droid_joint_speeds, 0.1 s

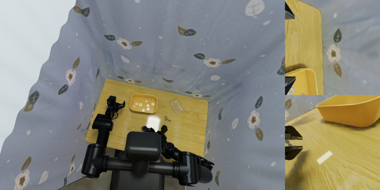R joints 9 -38 55 -109 -121 -11 -19, 254 -11 44, 46 62 -64, -62 -30 -73, 14. L joints 13 10 -1 -123 7 54 -6, 458 219 161, 80 -15 -58, -18 -98 1, 107. Camera 64 6 1420, 34 1 -94, 8 -100 2

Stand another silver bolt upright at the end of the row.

[-0.12, -0.12, -0.14, -0.12, -0.37, -0.02, -0.62, 0.86, 0.00, 0.00, 0.00, 0.00, 0.00, 0.00, 0.00, 0.00]
